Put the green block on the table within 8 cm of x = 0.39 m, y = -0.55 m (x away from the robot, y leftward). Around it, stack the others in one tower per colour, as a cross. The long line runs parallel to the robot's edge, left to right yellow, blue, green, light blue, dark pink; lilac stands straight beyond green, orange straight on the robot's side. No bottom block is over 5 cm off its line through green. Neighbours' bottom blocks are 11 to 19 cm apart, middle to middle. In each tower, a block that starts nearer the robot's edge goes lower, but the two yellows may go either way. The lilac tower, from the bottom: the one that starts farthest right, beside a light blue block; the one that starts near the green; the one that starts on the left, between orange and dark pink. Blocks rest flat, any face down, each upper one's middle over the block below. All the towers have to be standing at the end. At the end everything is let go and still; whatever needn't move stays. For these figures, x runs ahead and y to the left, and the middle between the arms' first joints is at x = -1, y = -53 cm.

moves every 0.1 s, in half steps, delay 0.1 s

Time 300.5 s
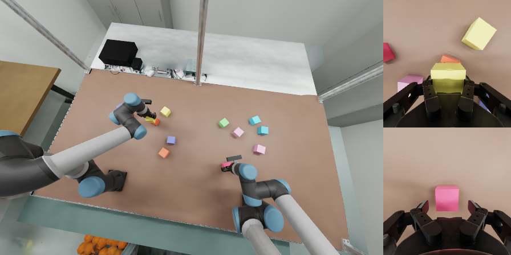C574 R570721233500600500598500518085 L421712316500600500600500491053

L536518317500508500490
L517514381
L508506444
L507502482
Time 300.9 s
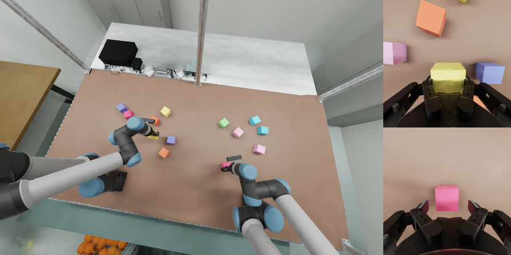C574 R570721233500600500598500518085 L424714292500600500599500488053

L505502493
L505502493
L505502493
L507500493
L505500495
L502500498
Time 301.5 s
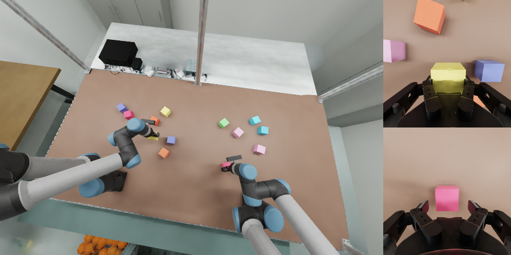C574 R570721233500600500598500518085 L425714291500600500599500488053

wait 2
R498504500 L500512498
R498508500 L500524498
R498512500 L499534496
R500512498 L500534498
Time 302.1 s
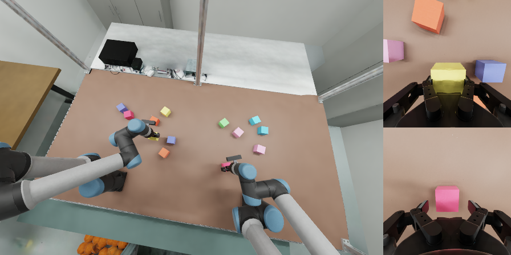C574 R570722233500600500598500518085 L425718291500600500599500487053

R500512498 L499536496
R500510498 L500532498
R500518498 L500532498
R500528498 L500532500
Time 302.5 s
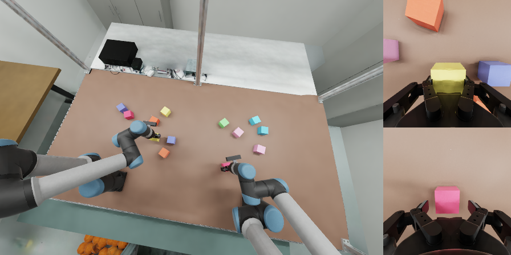C574 R570724233500600500598500518085 L425723290500600500599500487053

R499534496 L500536498
R500534498 L500536498
R500534498 L498536498
R500534498 L498534500
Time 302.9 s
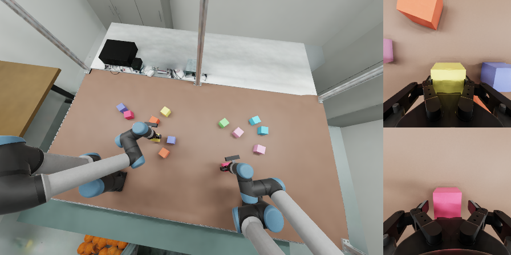C574 R570730233500600500598500518085 L425729290500600500599500487053

R499526496 L498526500
R499516496 L498518500
R500508498500498500460 L498510498500500500531
R500504498500498500460 L498506498500500500531
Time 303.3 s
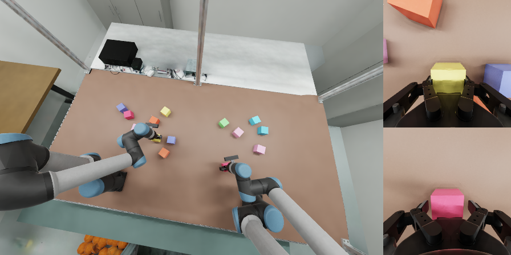C574 R570734233500600500598500518083 L425732290500600500599500487053

R500502498500500500460 L498504500500500500531
R500500498500500500460 L498502500500500500524
R500500498500500500460 L498502500500500500512
R500500498500500500460
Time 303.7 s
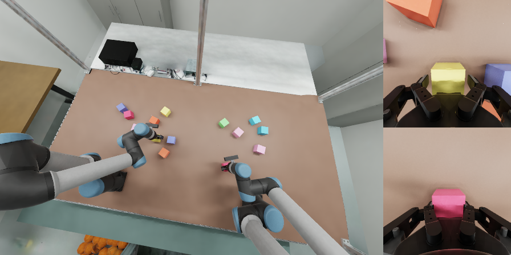C574 R570734233500600500598500519050 L425733290500600500599500487085

R500500498502500500460
R500500500502500500460
R500500500
hold
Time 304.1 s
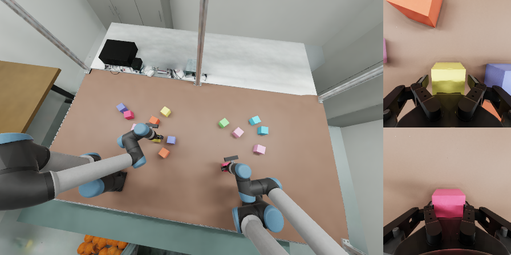C574 R570734233500600500598500519050 L425733290500600500599500487085

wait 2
R500488500 L500490500
R500476500 L500478500
R500466500 L500466500
R500470502 L500466502
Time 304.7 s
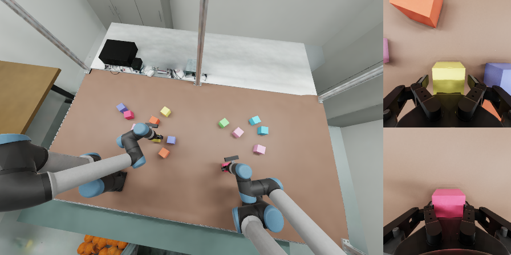C574 R570731233500600500598500519050 L425730290500600500599500487085

R498468502 L502466502
R498468502 L502466502
R500466502 L502464502
R500466502 L502462502
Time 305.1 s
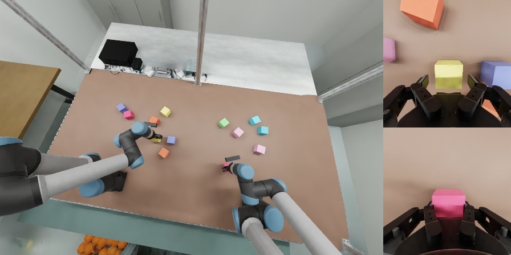C574 R570725233500600500598500519050 L425725290500600500599500487085

R500468502 L503466504
R500480502 L502476502
R500492502 L502488502
L502494502
